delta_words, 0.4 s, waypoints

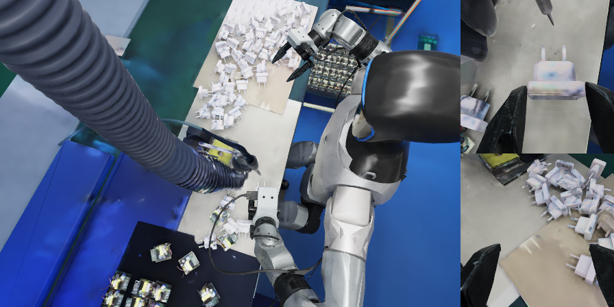R 155 622 472, -69 59 -42, -49 5 87, 71. L 88 694 102, 4 70 72, 100 0 -6, 43. Camera 758, 0 95 32, 100 0 0

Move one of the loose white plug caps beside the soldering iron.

R down 20 near 60 ccw 11 tipleft 1 close 1 L right 25 down 15 away 25 tipaway 5 tipright 1 close 43
